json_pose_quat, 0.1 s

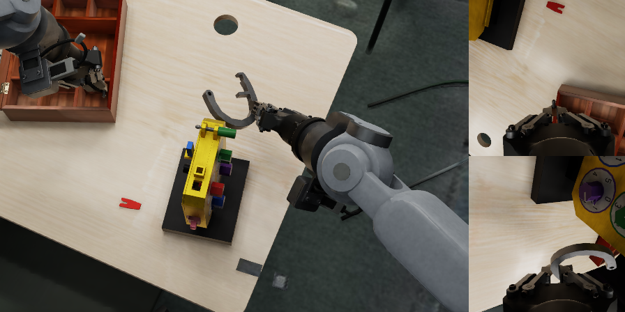R 563 191 94, 43 65 -63, -38 76 52, 13. L 484 440 102, 22 -15 -96, -53 81 -25, 8. Camera 108 33 1015, 35 15 -92, 40 -92 0
{"right": {"position": [0.563, 0.191, 0.094], "rotation": [0.277, -0.110, 0.897, 0.327], "gripper": 0.013}, "left": {"position": [0.484, 0.440, 0.102], "rotation": [0.087, -0.286, 0.949, -0.103], "gripper": 0.008}}

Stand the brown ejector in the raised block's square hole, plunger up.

{"right": {"position": [0.562, 0.190, 0.104], "rotation": [0.272, -0.081, 0.894, 0.348], "gripper": 0.000}, "left": {"position": [0.475, 0.431, 0.107], "rotation": [0.068, -0.311, 0.941, -0.116], "gripper": 0.000}}
